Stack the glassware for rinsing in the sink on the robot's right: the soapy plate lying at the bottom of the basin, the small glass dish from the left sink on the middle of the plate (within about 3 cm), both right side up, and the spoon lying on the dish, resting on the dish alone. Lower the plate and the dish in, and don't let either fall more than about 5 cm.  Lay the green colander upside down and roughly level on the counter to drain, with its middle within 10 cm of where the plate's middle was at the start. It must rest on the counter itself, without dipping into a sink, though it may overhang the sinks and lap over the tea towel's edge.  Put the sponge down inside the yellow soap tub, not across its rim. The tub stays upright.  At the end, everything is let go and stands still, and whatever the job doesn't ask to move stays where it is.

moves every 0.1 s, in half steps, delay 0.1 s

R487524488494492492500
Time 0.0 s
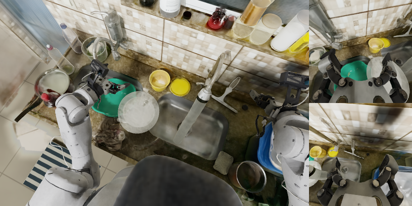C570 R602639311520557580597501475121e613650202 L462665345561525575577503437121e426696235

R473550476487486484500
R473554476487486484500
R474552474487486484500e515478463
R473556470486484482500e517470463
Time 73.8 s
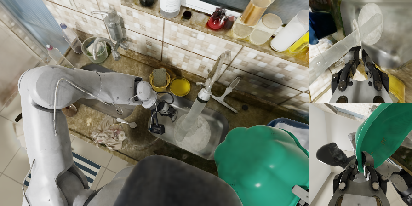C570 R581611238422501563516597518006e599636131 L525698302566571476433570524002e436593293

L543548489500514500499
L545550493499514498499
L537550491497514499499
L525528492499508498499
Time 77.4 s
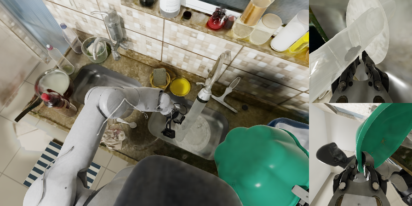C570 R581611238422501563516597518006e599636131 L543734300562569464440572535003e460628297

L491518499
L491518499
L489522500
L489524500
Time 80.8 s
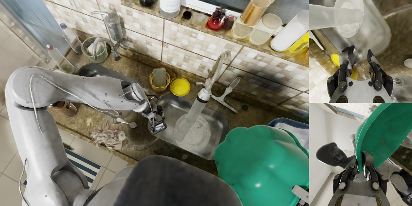C570 R581611238422501563516597518006e599636131 L503706303547588491419539456035e419597293

L457482490491468515500
L455482490491468515505
L456482492491468515500
L456486492491468515506
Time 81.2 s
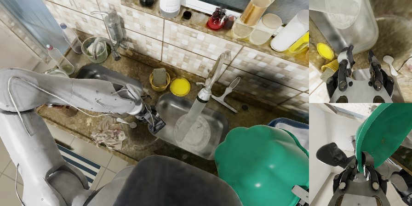C570 R581611238422501563516597518006e599636131 L494703301539592495429526434041e413593289

L456488492491468515500
L451494492492468516500e472496485
L447500492492466516500e470500484
L449506491490470513500
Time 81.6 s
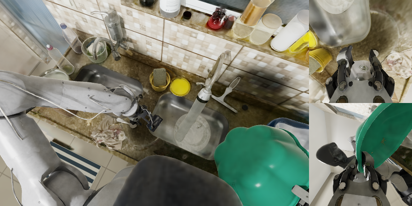C570 R581611238422501563516597518006e599636131 L485702299529596497443515419045e409591286

L452510494494476511500
L460510497495478509500
L480504498497488503500
L483504501497490503500
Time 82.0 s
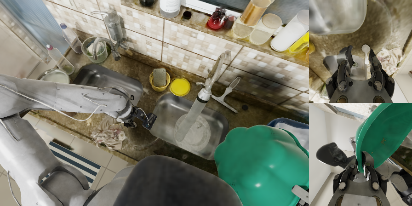C570 R581611238422501563516597518006e599636131 L477704298523597496456507410045e405591284

L480506499498490505500
L480506499498490505500
L484504498497492503500
L487504499499492503500
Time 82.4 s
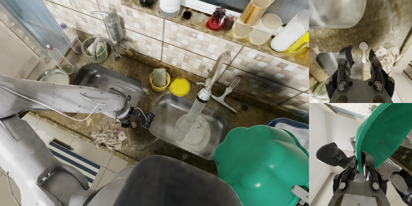C570 R581611238422501563516597518006e599636131 L473705297520598495462503407045e404591284

L487504501499492503500
L487504499497492503500
L487502501497492503500
L493500503
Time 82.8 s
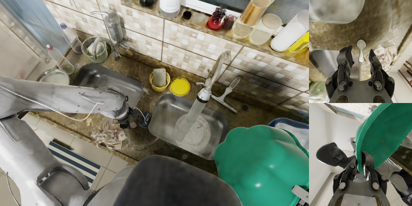C570 R581611238422501563516597518006e599636131 L470706296518598494468500405045e404591283

L498500505
L500500504
L500498504
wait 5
L503518497500502500500
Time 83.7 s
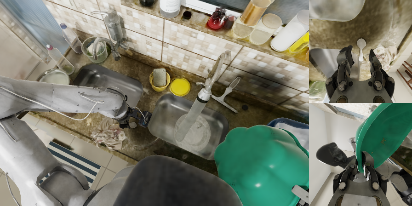C570 R581611238422501563516597518006e599636131 L470706297518598494468500405045e404591284

L507532495500504500500
L505532491
L504526494
L504522494500502500500
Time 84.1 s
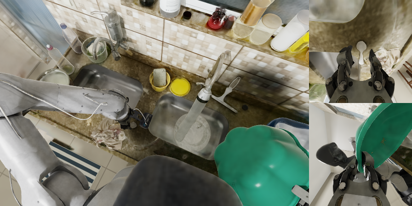C570 R581611238422501563516597518006e599636131 L470711297518598495467501405045e406593286

L504520494
L505518496
L505516496
L503514497
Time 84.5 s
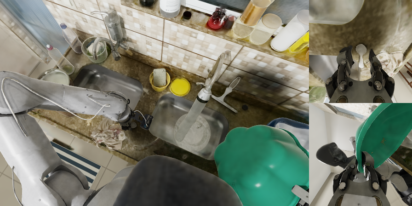C570 R581611238422501563516597518006e599636131 L471715296518598495467501406045e408595288

L503516497
L504514498
L503508497500502500460
L503502497500502500460
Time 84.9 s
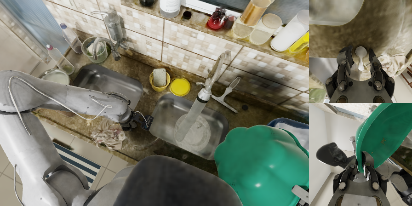C570 R581611238422501563516597518006e599636131 L471717296518598495467501406039e409596289

L503500497500502500468
L503500497500502500471
L501500497500502500471
L501500497500502500471
hold
